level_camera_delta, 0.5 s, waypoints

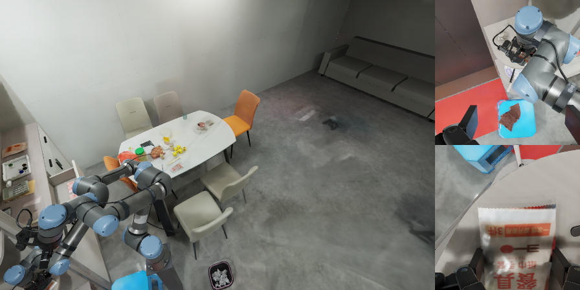R -1008 1428 280, -13 99 5, -34 0 -94, 70. L -721 949 296, -47 87 -15, -27 2 96, 88. Camera 1470, 0 70 71, 100 0 0

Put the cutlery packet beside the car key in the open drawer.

R541444536500486500472 L500500500
